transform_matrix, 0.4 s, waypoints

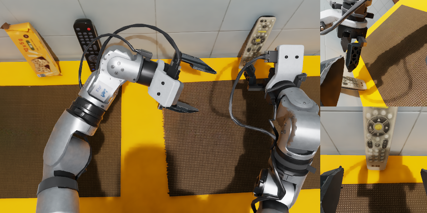R 398 -242 136, 79 2 -61, 2 -100 -1, 79. L 311 -81 207, -20 -94 -29, -76 33 -56, 79. Camera 149 0 701, 25 0 -97, 1 -100 0
right matrix: 0.607 0.019 0.794 0.398 0.005 -1.000 0.020 -0.242 0.794 -0.008 -0.607 0.136; gripper: 0.079
left matrix: -0.618 -0.761 -0.199 0.311 -0.111 0.335 -0.936 -0.081 0.779 -0.556 -0.291 0.207; gripper: 0.079

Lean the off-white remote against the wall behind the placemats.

done
